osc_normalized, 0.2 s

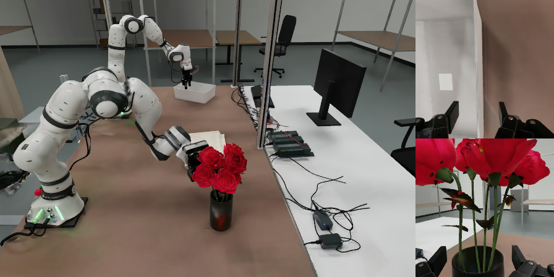R 649 -565 199, 45 -89 1, -89 -45 0, 87. L 505 771 137, 5 10 -99, -47 -88 -11, 55. Camera 594 -1415 886, 3 87 -50, 100 -4 0

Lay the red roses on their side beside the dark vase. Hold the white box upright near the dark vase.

[0.037, -0.068, 0.002, 0.000, 0.000, 0.000, -0.99, 0.006, 0.008, -0.085, 0.000, 0.000, 0.000, -0.26]
